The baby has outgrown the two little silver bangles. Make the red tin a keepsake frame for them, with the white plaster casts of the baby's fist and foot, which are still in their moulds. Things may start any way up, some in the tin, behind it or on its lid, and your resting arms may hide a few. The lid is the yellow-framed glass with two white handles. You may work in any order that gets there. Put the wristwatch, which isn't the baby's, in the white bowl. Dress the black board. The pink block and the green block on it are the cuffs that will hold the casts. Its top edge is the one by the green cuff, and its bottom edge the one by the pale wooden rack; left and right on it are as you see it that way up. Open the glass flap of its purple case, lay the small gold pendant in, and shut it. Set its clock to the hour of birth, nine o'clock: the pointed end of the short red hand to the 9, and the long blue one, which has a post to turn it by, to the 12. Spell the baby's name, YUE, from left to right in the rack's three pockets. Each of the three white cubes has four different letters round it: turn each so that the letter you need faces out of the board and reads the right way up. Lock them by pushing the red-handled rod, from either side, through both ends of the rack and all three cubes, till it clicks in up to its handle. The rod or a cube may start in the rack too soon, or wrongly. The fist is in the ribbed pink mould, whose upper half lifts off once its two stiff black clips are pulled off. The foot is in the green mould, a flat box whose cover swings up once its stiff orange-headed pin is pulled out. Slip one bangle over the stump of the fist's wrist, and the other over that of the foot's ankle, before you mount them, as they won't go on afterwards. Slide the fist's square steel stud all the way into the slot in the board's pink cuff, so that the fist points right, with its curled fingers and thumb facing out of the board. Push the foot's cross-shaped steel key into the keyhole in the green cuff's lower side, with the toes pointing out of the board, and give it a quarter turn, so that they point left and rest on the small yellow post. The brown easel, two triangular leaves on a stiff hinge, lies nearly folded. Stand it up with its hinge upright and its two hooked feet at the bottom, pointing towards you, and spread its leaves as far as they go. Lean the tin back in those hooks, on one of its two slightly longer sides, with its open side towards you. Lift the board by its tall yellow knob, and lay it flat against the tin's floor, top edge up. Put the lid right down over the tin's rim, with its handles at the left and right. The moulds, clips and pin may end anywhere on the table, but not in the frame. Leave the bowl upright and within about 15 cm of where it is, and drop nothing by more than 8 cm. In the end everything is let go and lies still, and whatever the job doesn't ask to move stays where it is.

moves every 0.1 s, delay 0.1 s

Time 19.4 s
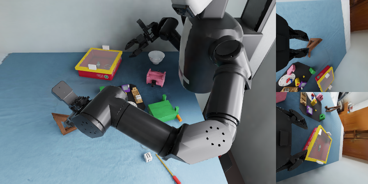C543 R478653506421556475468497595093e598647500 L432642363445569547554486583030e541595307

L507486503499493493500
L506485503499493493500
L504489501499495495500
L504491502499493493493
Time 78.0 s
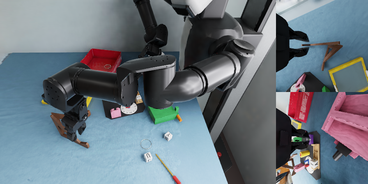C543 R485672447448584484530500405010e511551511 L436663353480598510547500588024e515570330

R498495499503500490491
R497495499503499490491
R497495499503500491491
R497495499503500491491
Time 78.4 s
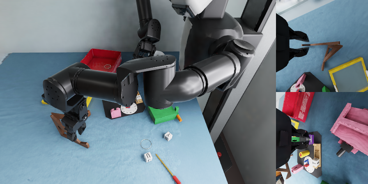C543 R485671447462591488530500405010e513545511 L436663353480598510547500588024e515570330

R496496498503500490491
R495496498503500490491
R495496498503500491491
R495496498503500491491
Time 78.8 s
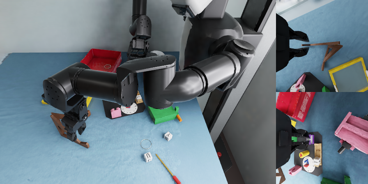C543 R485669447476597492530500405010e514541507 L436663353480598510547500588024e515570330

R495496498503500491491
R495497498503500491491
R495497498502500491491
R495497498502500491491
